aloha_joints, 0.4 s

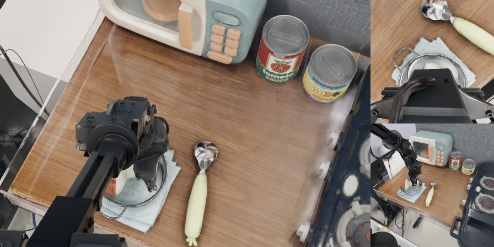R joints 20 15 29 3 46 61, 277 100 47, 1 0 -100, -72 -70 -1, 17. Camera 61 -58 770, 37 16 -91, 39 -92 0
[0.351, 0.262, 0.501, 0.054, 0.811, 1.065, 0.33]

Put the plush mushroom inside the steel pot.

[0.357, 0.314, 0.519, 0.057, 0.750, 1.061, 0.00]
